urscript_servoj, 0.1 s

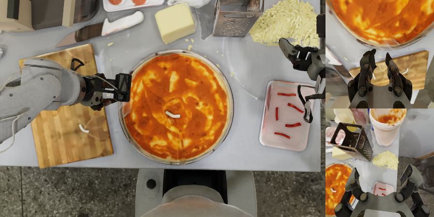R joints -69 -50 84 -135 -57 26 79, 456 -237 224, 80 13 -58, 14 -99 -3, 121. L joints 139 33 -120 -110 33 -40 -17, 340 243 72, -3 -34 -94, -100 8 0, 25. Camera 302 11 833, -1 11 -99, 0 -99 -11
servoj([-1.2106, -0.8795, 1.4607, -2.3584, -0.9885, 0.4548, 1.3875]) # right
rq_move(0) # right
servoj([2.4335, 0.5837, -2.0902, -1.9164, 0.5695, -0.7017, -0.3003]) # left
rq_move(202) # left

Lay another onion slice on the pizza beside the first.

servoj([2.4137, 0.5272, -2.0635, -1.8575, 0.5818, -0.7424, -0.2854]) # left
rq_move(200) # left
